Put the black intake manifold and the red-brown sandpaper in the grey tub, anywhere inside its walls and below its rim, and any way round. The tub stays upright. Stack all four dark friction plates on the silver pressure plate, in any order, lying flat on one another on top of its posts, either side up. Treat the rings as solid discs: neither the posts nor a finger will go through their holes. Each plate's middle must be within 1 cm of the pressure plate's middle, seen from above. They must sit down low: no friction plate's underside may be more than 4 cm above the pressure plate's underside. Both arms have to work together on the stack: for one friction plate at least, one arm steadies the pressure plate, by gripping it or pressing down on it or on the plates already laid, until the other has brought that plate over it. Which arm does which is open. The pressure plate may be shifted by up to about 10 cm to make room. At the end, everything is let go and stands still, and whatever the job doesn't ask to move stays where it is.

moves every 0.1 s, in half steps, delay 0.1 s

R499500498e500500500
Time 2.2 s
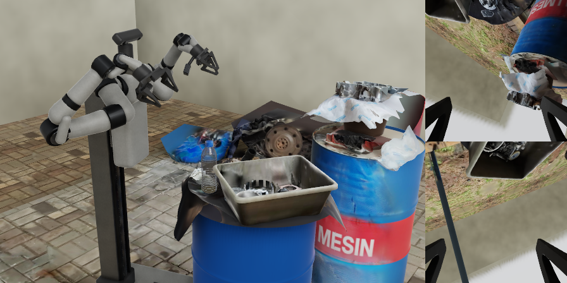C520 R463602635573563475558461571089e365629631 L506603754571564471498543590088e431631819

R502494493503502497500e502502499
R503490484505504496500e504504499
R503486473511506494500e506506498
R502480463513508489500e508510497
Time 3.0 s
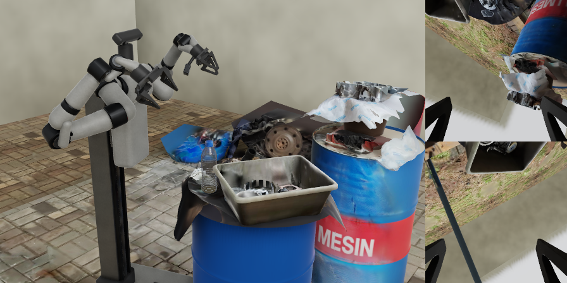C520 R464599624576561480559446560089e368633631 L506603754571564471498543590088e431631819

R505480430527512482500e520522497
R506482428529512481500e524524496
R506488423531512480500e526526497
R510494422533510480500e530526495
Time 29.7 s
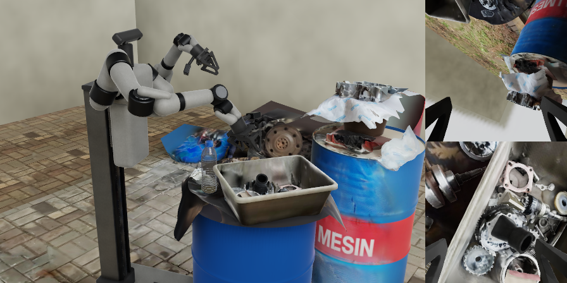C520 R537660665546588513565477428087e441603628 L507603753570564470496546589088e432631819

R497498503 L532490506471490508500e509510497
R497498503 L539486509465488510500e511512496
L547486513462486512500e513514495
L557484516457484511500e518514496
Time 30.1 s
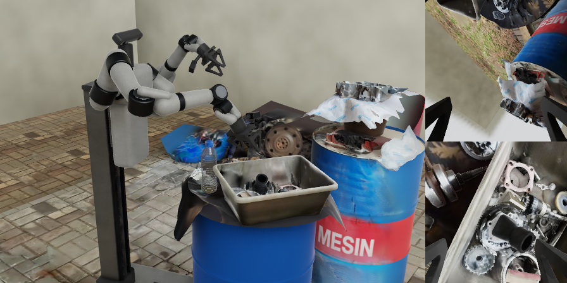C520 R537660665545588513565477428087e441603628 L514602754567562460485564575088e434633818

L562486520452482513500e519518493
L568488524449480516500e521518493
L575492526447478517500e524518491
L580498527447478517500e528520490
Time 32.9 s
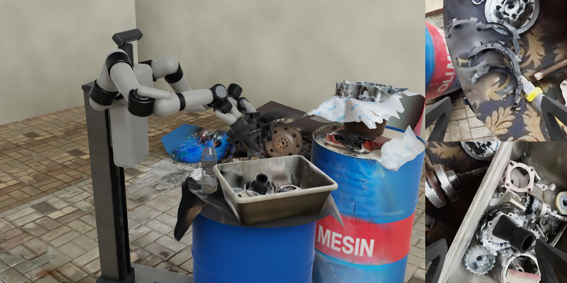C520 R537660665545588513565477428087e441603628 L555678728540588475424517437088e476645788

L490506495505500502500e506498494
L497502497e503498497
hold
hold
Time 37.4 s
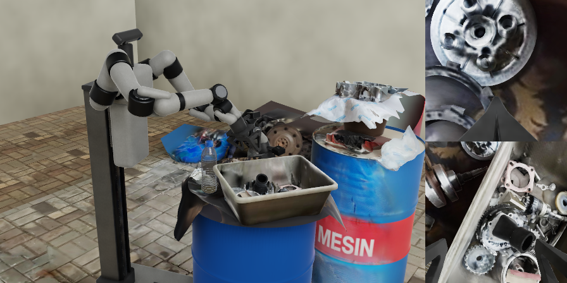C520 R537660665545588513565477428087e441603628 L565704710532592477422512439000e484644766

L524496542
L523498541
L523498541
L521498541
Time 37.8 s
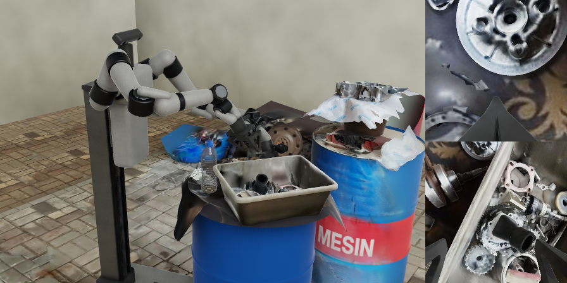C520 R537660665545588513565477428087e441603628 L569704716531592477421512439000e485642769

L515496529
L508496516
L499486498
L494478489
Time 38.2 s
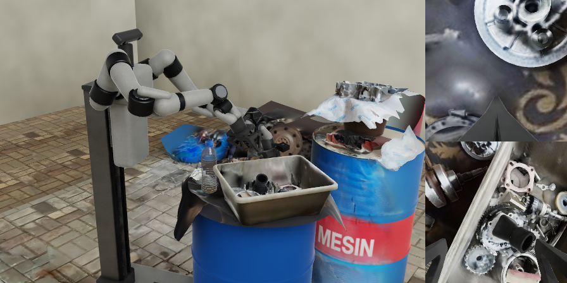C520 R537660665545588513565477428087e441603628 L570704719532592478422512439000e485641770

L495474491
L500472494
L502480499
L502488499
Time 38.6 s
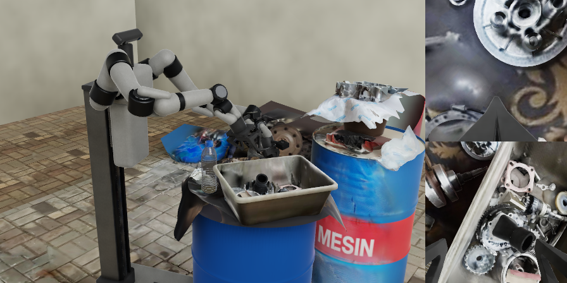C520 R537660665545588513565477428087e441603628 L569700718532592479422513438000e486640770

L499496498
hold
hold
hold
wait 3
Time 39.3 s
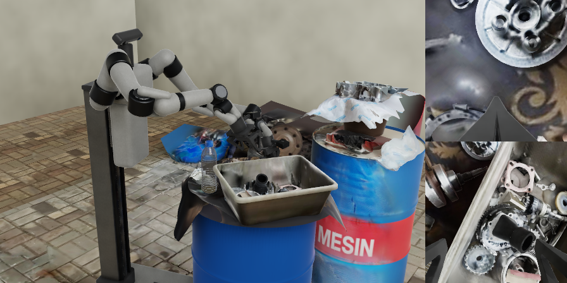C520 R537660665545588513565477428087e441603628 L569700718532592478422512439000e486640770

hold
hold
R500500500500500500460 L498474505496498501530
R500500500500500500460 L495450510492496503530
R500500500500500500460 L485454548463478509522
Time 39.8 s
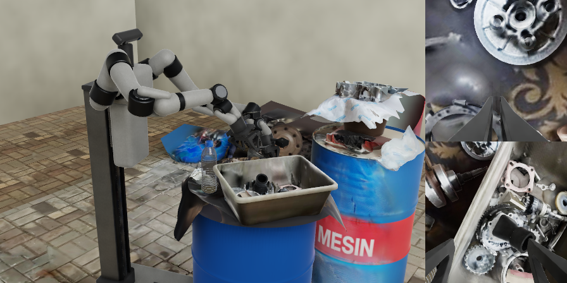C520 R537660665545588513565477428051e441603628 L568695718531592476423510437025e483643774

R500500500500500500460 L467474580435462515505
R506506523498498501464 L448508615430454523500
R514510546498498501481 L426532601426460531500
R525518580497496503500 L432516588422460526500
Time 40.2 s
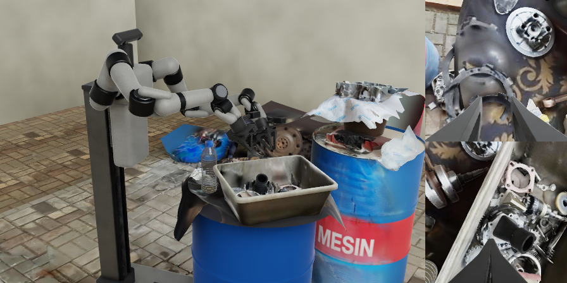C520 R538660669545588513566477428000e444604631 L562688739534574442446465423028e469655782

R527526592495496504500 L443498582420458520500
R534536594498500501500 L454504574420458520500
R538542586502504499500 L462516567421458522500e447540460
R543554565509516497500 L482540549417456524500e468530448
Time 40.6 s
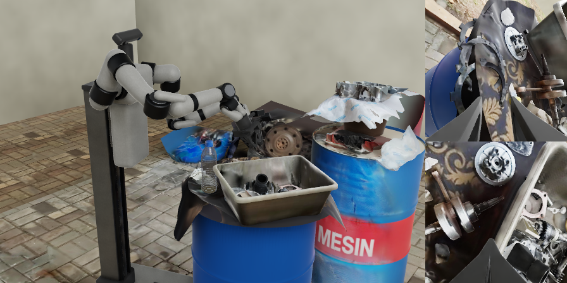C520 R544666686545589511566475429000e454612642 L554685755548538421474420446028e455667778

R549554554516524490500 L498558541421454522500
R550560546517528489500 L505564519430462519500
R550566544518528491500 L509556507437466514500
R552562545519526489500 L511542496458476507500
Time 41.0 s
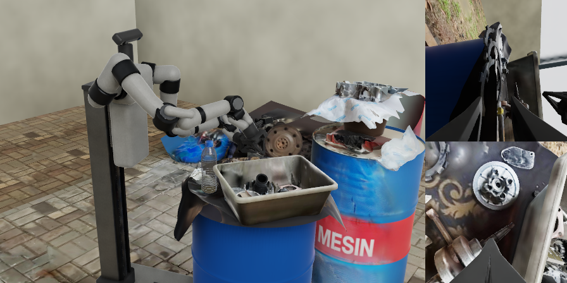C520 R555677695553584509549479415000e459625654 L552699762566508426499401488028e452670769

R552558545519526487500 L507536485475486502500
R538548535516520490500 L504522488489494500500
R527534528511514494500 L503508490
R516516514506508498500 L502500495
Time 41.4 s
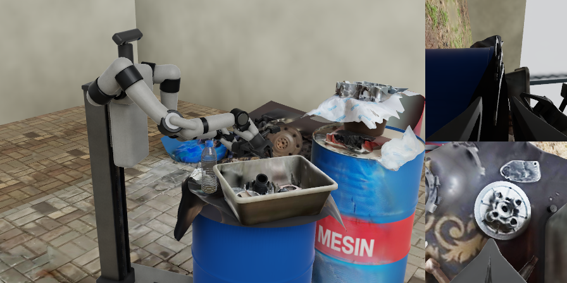C520 R563688701560580510534485407000e461633665 L553703761571501430500400498028e453670765

R506502506e498514513
R504498501e496514508 Le494502506
R498504507 L501502496e494502506
R495506510 L499508496
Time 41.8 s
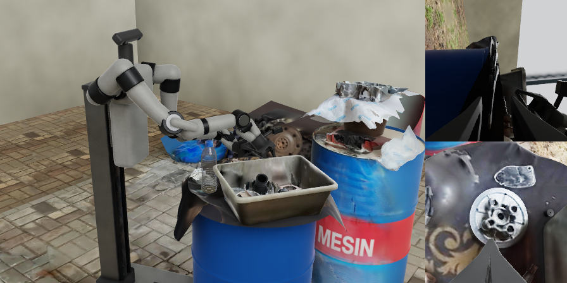C520 R565687701562578508532484407000e462634667 L554701760571498429498400501028e453670765

R496502508 L497510503
R498502507 L499508503
R498502507 L500506500
R498504507 L500506500
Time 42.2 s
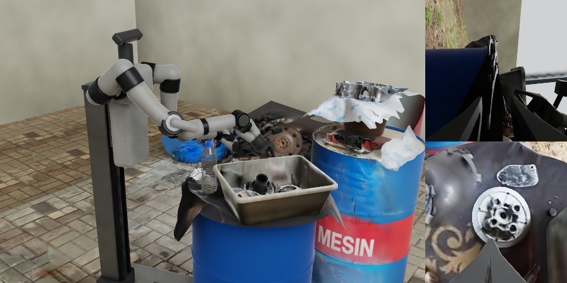C520 R565687701561578509533485407000e461634668 L554701760571498430498400500028e453670766

R498504507 L500508500
R498504507 L500508500
R498504505 L500506500
R498502505 L500506500
R499502504 L500506500
R499504503 L500506500
R499502504 L500506500
L500506500
L500504500
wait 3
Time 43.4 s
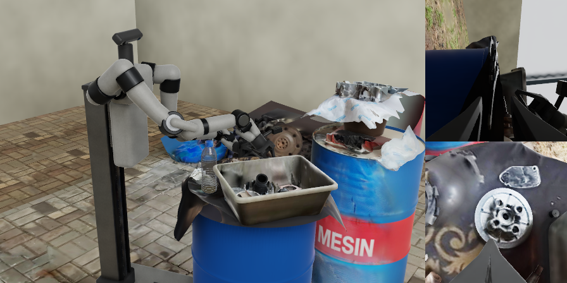C520 R565686702561578509533485407000e462634668 L554702760571499430498400500028e453670766

hold
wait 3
R514516497505506492500 L505500485
R528532496510510486500 L511500473
R531546493513514483500 L515498465
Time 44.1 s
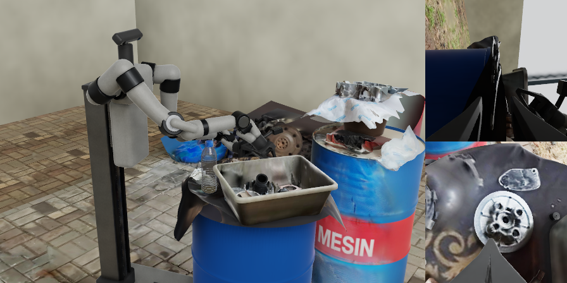C520 R568690701565575509529487405000e461636670 L554703759571500430499400499028e453670765

R532544499513514483500 L517498460
R523534505509508490500 L518496466
R512524510e504506528 L514496469
R509506507e500508519 L508498482
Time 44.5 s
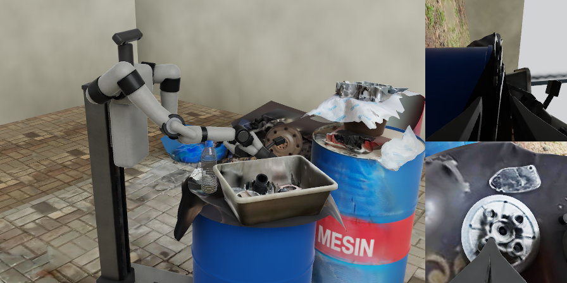C520 R572698700571570509522490403000e461638674 L557704753571500430499400500028e454670761

R503498509 L504498492
R500498506
hold
hold
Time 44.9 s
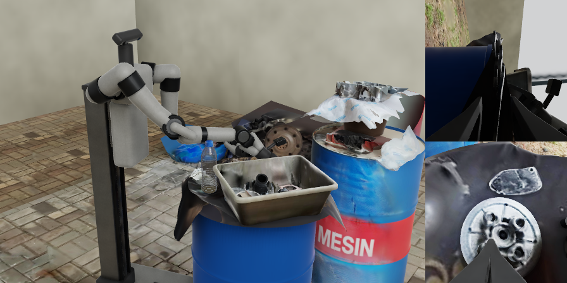C520 R573698701571570509522490403000e462638675 L558703751571500430499400500028e455670761

hold
hold
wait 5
L500498500500500500471
L500498500500500500471
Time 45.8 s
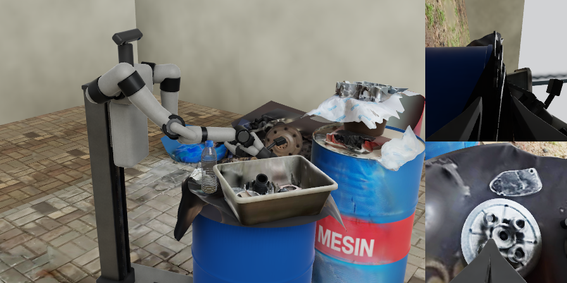C520 R573698701571569509522490403000e462638675 L558703751571500430499400500015e455670760

L499500498498500501485
L497506499
L497506499
L496504501
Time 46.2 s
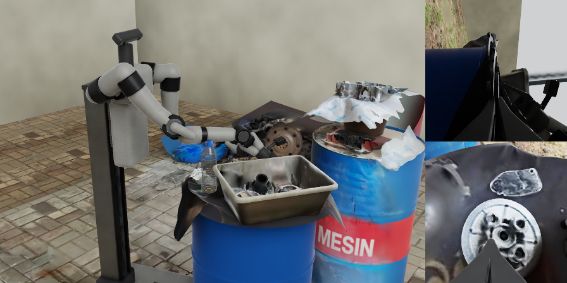C520 R573698701571569509522490403000e462638675 L559701751571498430498400500003e455670760

L496504501
R500506500 L496488499
R500512500 L496472499
R500518500 L496460501
R497518499 L498452501
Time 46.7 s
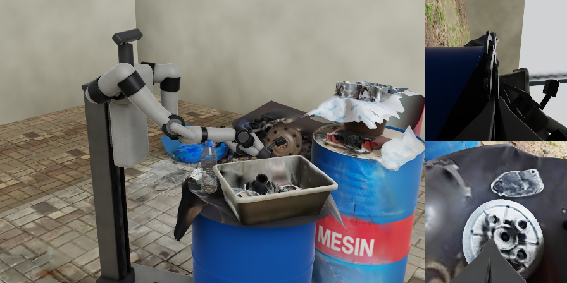C520 R573699701572569510522491403000e462638676 L558699751571501430501400499003e456670757

R497514499 L502454499
R495512498 L503458497
R494514496e495510504 L499478498
R495510498e495510504 L498490501e493504505
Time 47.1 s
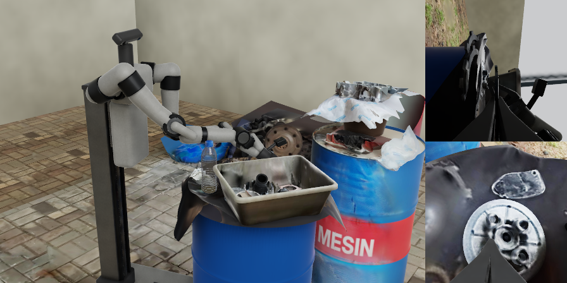C520 R574699702573568510522490403000e462638677 L558692751571501430500400499003e457669754

R493512498 Le493504509
R493512498
R493512498 L497504503
R492512496 L498502501
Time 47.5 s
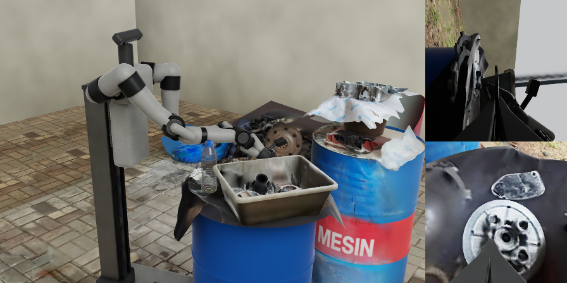C520 R574699701573568510522490403000e462639677 L558691751571499430499400501003e456669754

R492510496 L498500501
R493512498 L500502500
R495510498 L499502498
R495508498
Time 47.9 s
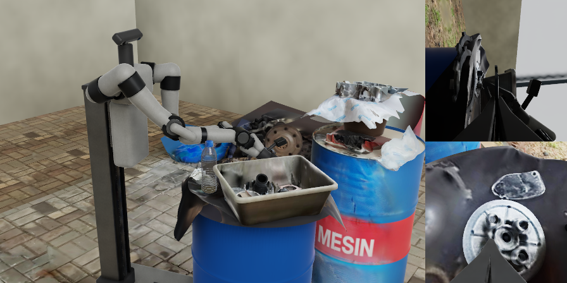C520 R574699702573568510522491403000e462639677 L558691751571499430499400500003e458669753

R495510498
R495510498
R494510496
R494510496 L519494481504502505497
R495510498 L539490460509502507497
R495510498 L572470434512504509497
R494510496 L588466415513504512497
R494510496 L596460406513504512497
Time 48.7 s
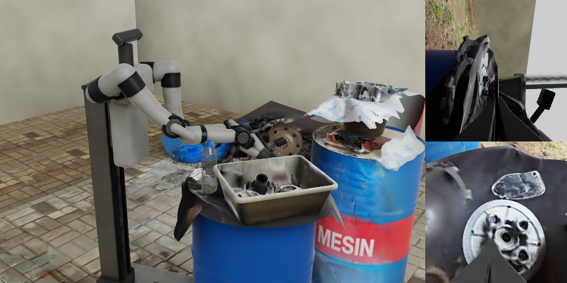C520 R574699702573568510522491403000e462639677 L569690741570513430509401490003e466663749

R494510496 L596458406513506512497
R495510498e494512506 L574468412513506512497e557442482
R495510498e494514506 L557470416512504509497e542452481
R491514499 L530486423506502506497
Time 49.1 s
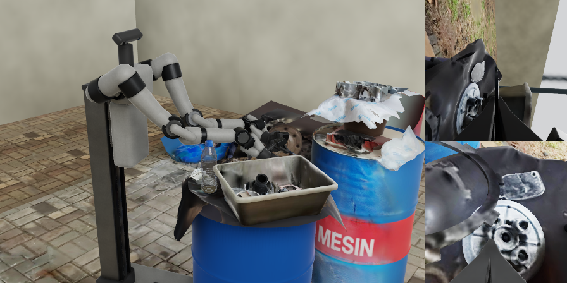C520 R574699701573568510522490403000e461640678 L586683722566525429516403480003e477652742

R493512498 L508502423
R492514496 L496510431501502504497
R493512498 L492510441
R493510498 L496506472
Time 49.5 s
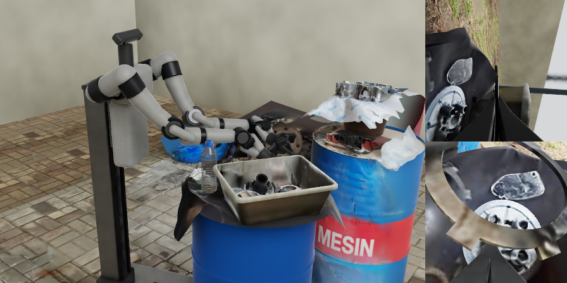C520 R574699701573567510522491403000e461641678 L587684709565528429518404479003e479649737

R492510496 L496506489
R493510498
R494510500
R494510500
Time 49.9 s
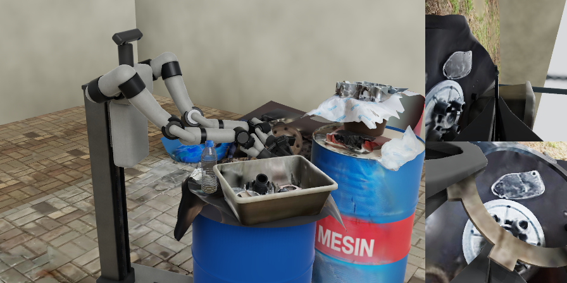C520 R574699702573568510522491403000e460642677 L586685707564528429519404479003e478649736

R496510499
R494510500
R495510498
R495510498
R495510498
R495510498
R495510498
R495510498
R486492497
R477474495
R464452488495496508500
R451442477490494514500
R446434473491492516500e480518467 L479508501509502497497
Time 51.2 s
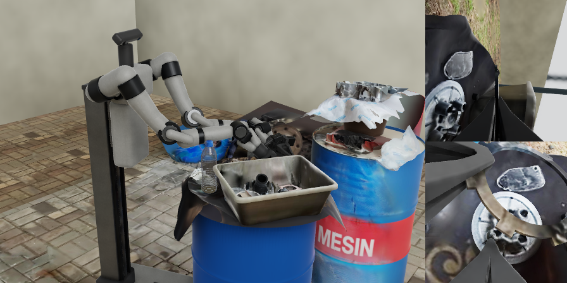C520 R566692701566574512526493404000e457645673 L586685707564528429519404479003e477651735

R445426471491492516500e484510472 L456518501518506491497
R459442485493494511500 L457534492512506493497
R469464484495496508500 L471546489504504501497
R483484489 L485528495e492506496
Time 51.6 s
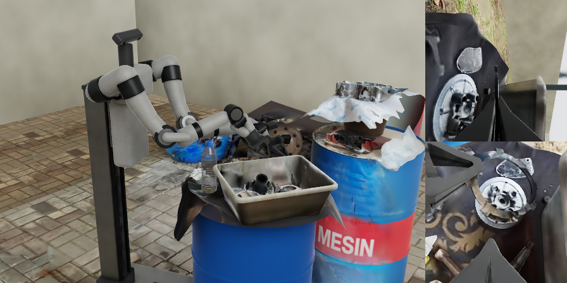C520 R557680698558580511531491405000e455646668 L580690709564533431515406469003e472655734

R498492494 L496508495
R502496499 L502492493
R502494499 L501494496
R502494499
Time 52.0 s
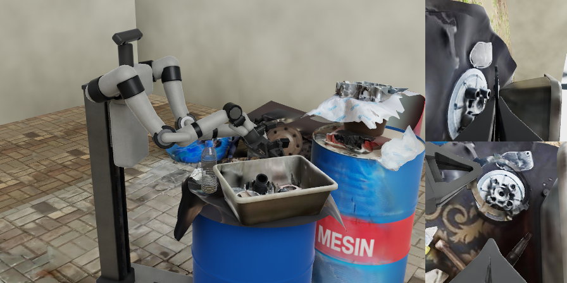C520 R556680697558581511531491406000e454647667 L579691709564534431515407468003e471656734

R502496499
R502496499
R502494499
R502494499
R502496499
R502496499
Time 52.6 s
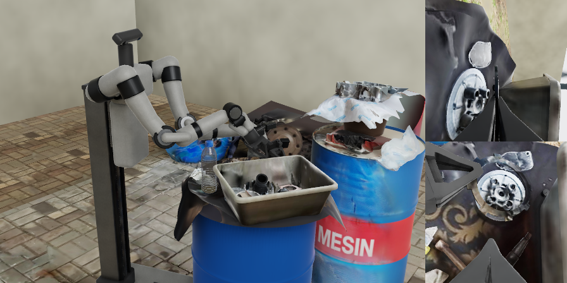C520 R556680697558581511531491406000e454647667 L579691708564533431514406468003e471656734

R502494499
R502494499
R502496499 L501504502
R500496500 L503510503
R502494499 L503516503
R502496499 L502516506
L502512506
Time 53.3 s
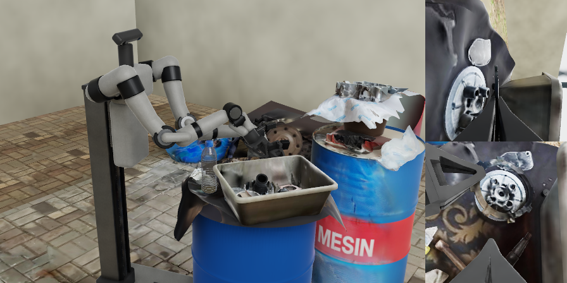C520 R556680697558581511531491406000e454647667 L579692708564532430514406470003e471656734

R500496500 L501514504
R502496499 L501510504
R502496499 L501508502
R502496499 L501506502
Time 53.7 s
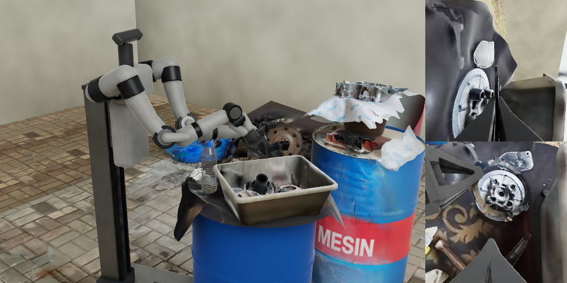C520 R556680697558581511531491406000e454646667 L580693708564531430514405471003e471656735

R502494499 L501506502
R502494499 L501506502
L501506502
L499506503
L498504501
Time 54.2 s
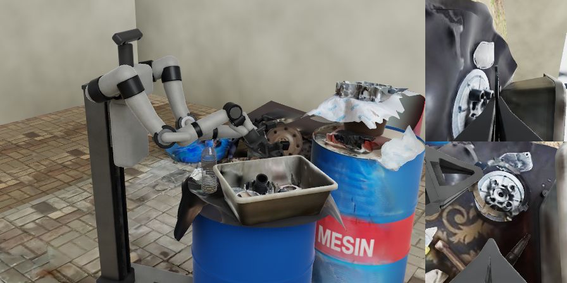C520 R556679697558581511531490406000e455646667 L580693708564532430514406470003e472656735

hold
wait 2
L502494495511504496527
L504490488523508494527
L502496493528510494520
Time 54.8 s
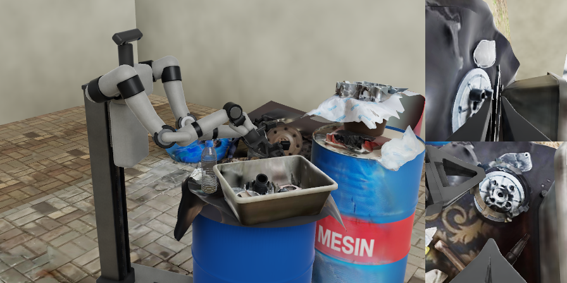C520 R556679697558581511531490406000e455646667 L580693706562536431512408462025e472656736

L501506504528508494500
L499508532516504496500
L496502554
L487486575491498499500
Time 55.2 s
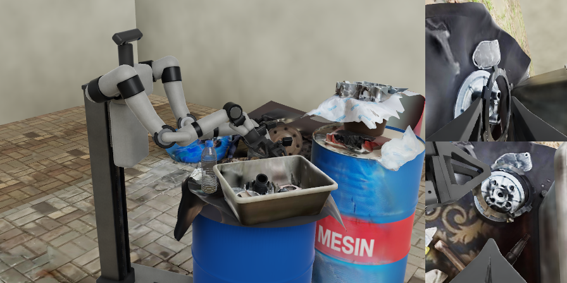C520 R556679697558581511531490406000e455646667 L580694710560544433507414450028e471657738

L480468581482494498500
L467466591475494494500
L454474597470494494500
L444494616473492495500
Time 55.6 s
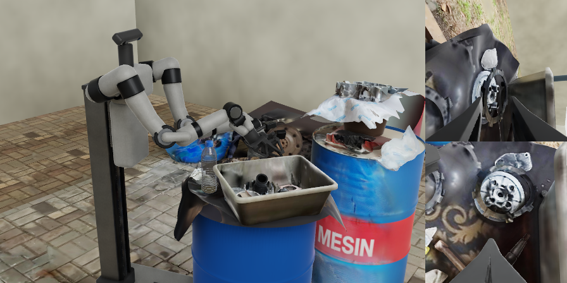C520 R556679697558581511531490406000e455646667 L574687728564530430506406465028e468661744

L441502619473492495500
L449514606468494493500
L458528596466492493500
L476562562469492496500
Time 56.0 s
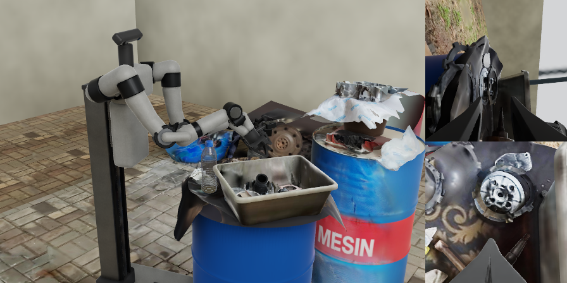C520 R556679697558581511531490406000e455646667 L564689749568510428501401487028e462666755

L490580538473492495500e475510579
L493568505484498497500e484506557
L489552500
L496520501
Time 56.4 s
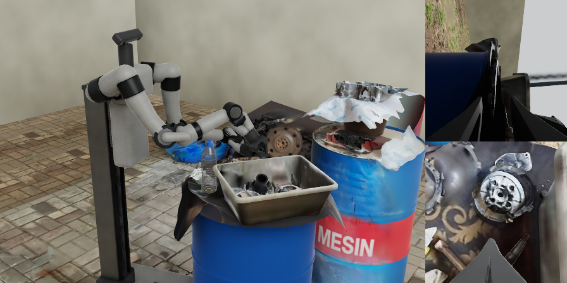C520 R556679697558581511531490406000e455646667 L562704753572500430500400500028e458668765

hold
L502496499
L502496499
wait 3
R521518505502502495500
R543536508504506488500
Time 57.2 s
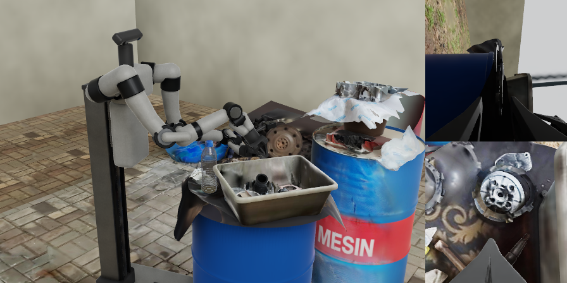C520 R557680697559580511531490405000e455646668 L562704753571500430500400500028e458668766

R562552512505508483500
R570554517508510480500
R562550518507508483500
R550544520506504487500
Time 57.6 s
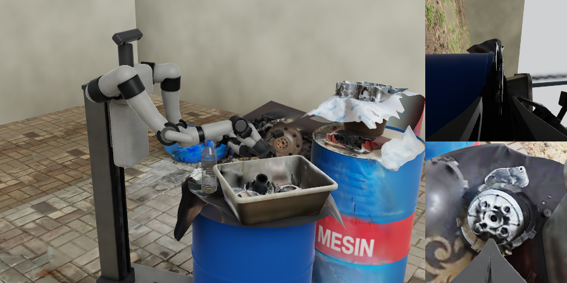C520 R570692698569572509523489403000e458644674 L562704753571500430500400500028e458668766

R533532520505502492500e517486541
R518522515e511492530
R510514516
R502516510
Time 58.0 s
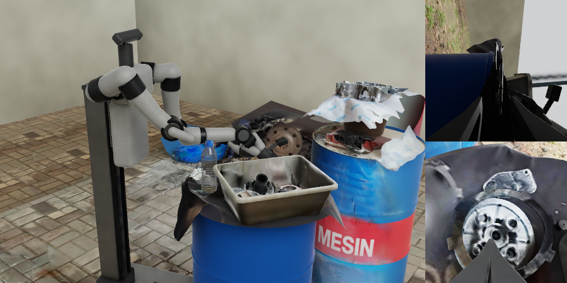C520 R575698700572569509522490403000e461642679 L562704753571500430500400500028e458668766

R501510504
R499510503
R493510505
R492510507
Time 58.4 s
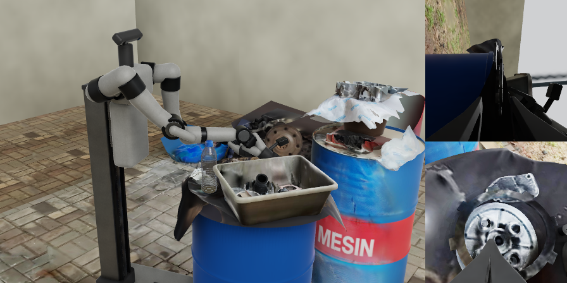C520 R575698700572569509522490403000e461641680 L562704753571500430500400500028e458668766

R490508508
R489508506
R489508506
R489508504
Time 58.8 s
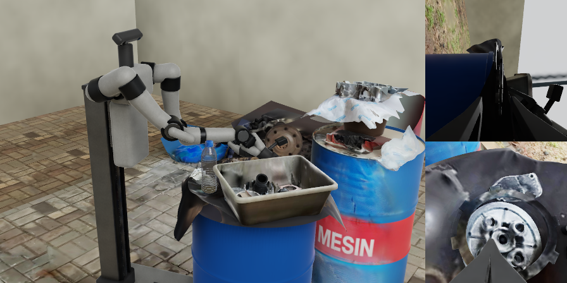C520 R574698701572568510523491403000e460643680 L562704753571500430500400500028e458668766

R490508502
R494508500
R496508499
R497506497
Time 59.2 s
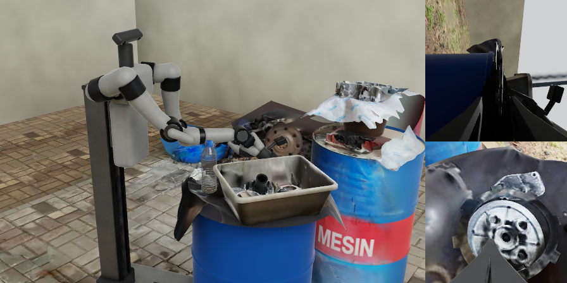C520 R574698702572568510522491403000e459644680 L562704753571500430500400500028e458668766

R497504499
R497504499
R497506499
R497504499
R497504499
R497504499
R497504499
R497504499
R497504499
R498504501
R498504501
R494504500
R491504499
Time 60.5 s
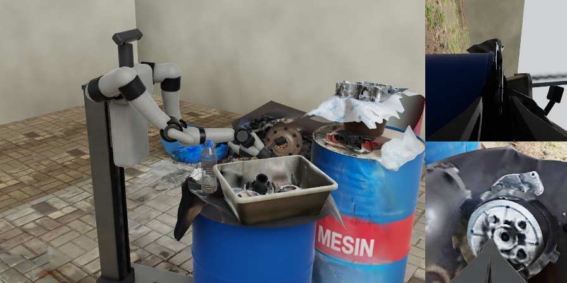C520 R574698702572568510522491403000e459644680 L562704753571500430500400500028e458668766

R489508498
R490506495
R492506496
R497506497
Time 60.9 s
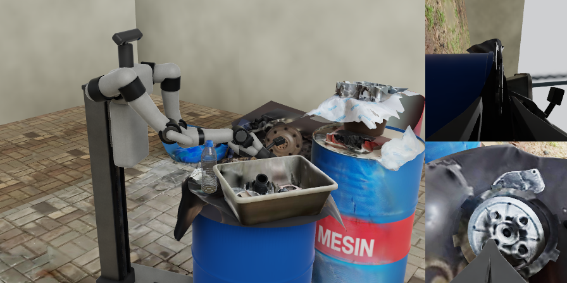C520 R572698702572568510522491403000e458646679 L562704753571500430500400500028e458668766

R492488496
R488468496
R473450489496496508500
R458440483495492515500
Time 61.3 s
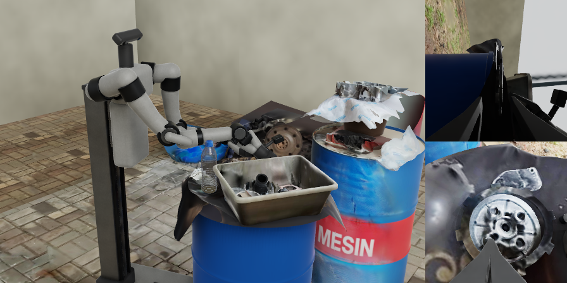C520 R568693701569572510523491403000e456648676 L562704753571500430500400500028e458668766

R450434480493490515500e486512473
R448430480495490515500e490504472
R461446491498492511500
R472468493497494510500
